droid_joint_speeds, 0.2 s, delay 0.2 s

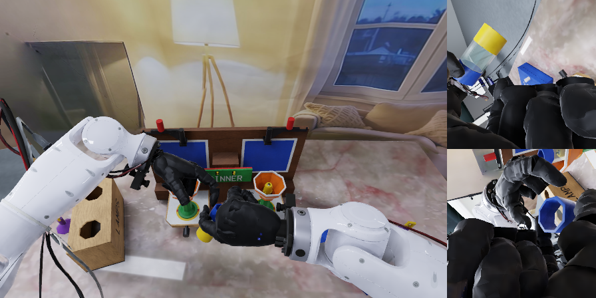R joints -70 -32 45 -129 -110 -15 -23, 338 8 295, 48 41 -77, -5 -87 -49, 32, tips -18 -127 181, -14 -172 183, -18 -134 104, -4 -136 98, 14 -135 95. L joints 45 -53 -48 -80 -20 -17 -73, 367 56 278, -86 -51 1, 41 -71 -57, 54, tips -7 117 200, -2 188 189, 1 131 108, 14 131 99, 30 132 94. Camera 84 -9 723, 71 2 -70, 3 -100 0

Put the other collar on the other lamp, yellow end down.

[0.00, 0.00, 0.00, 0.00, 0.00, 0.00, 0.00, 1.00, 0.000, 0.000, 0.000, 0.000, 0.000, 0.000, 0.000, 0.000, 0.000, 0.000, 0.000, 0.000, 0.000, 0.000, 0.000, -0.05, 0.19, -0.16, -0.15, 0.07, 0.11, 0.22, 0.47, 0.014, 0.013, -0.002, 0.006, -0.006, -0.002, 0.000, 0.000, 0.000, 0.000, 0.000, 0.000, 0.000, 0.000, 0.000]
